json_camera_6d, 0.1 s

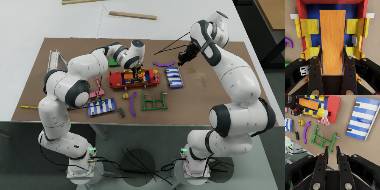R 236 -194 1057, -39 53 75, 84 -12 53, 19. L -61 -137 1268, -11 46 88, -11 -89 45, 38. Camera 1126, 2 -46 -89
{"right": {"position": [0.236, -0.194, 1.057], "rotation": [-0.368, -0.839, 0.400, 0.842, -0.118, 0.527], "gripper": 0.019}, "left": {"position": [-0.061, -0.137, 1.268], "rotation": [-0.988, 0.046, -0.147, -0.108, -0.886, 0.450], "gripper": 0.038}}

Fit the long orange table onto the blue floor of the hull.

{"right": {"position": [0.236, -0.194, 1.056], "rotation": [-0.368, -0.839, 0.400, 0.841, -0.117, 0.528], "gripper": 0.019}, "left": {"position": [-0.059, -0.137, 1.269], "rotation": [-0.988, 0.053, -0.147, -0.115, -0.883, 0.454], "gripper": 0.000}}
